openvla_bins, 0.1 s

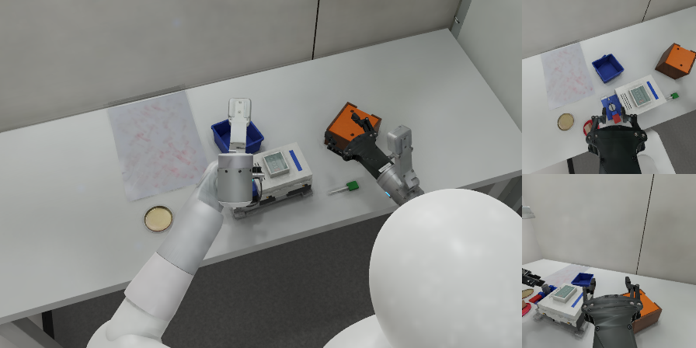R 180 -99 1171, -60 -71 37, 80 -54 27, 70. L -45 -7 1154, -1 -7 100, 100 0 1, 36. Camera 1119, 0 -54 -84

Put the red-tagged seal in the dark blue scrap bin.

128 128 128 128 128 128 255 131 131 129 127 129 126 125
